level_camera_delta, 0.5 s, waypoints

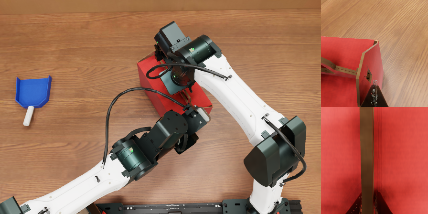R 44 728 330, -11 98 19, 87 0 50, 5. L 84 714 213, 59 60 55, 60 13 -79, 0. Camera 910, 0 94 33, 100 0 0

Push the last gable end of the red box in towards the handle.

R500500500500500500495 L486502526501499499500
